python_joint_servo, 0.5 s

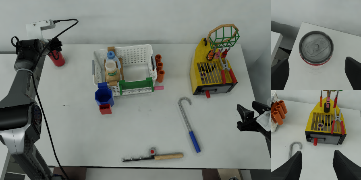R joints -40 45 -42 49 61 -65, 235 -305 267, 80 17 -58, 20 -98 0, 41. L joints 10 117 -99 3 37 -9, 543 412 164, 62 19 -77, 29 -96 -1, 75. Camera 3 14 854, 44 3 -90, 2 -100 -3
right.servo_j([-0.699, 0.790, -0.729, 0.849, 1.063, -1.136])
right.gripper.move(0.041)
left.servo_j([0.176, 2.051, -1.731, 0.051, 0.638, -0.159])
left.gripper.move(0.075)

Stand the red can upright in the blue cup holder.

right.gripper.move(0.042)
left.servo_j([0.179, 2.124, -1.784, 0.045, 0.620, -0.155])
left.gripper.move(0.076)
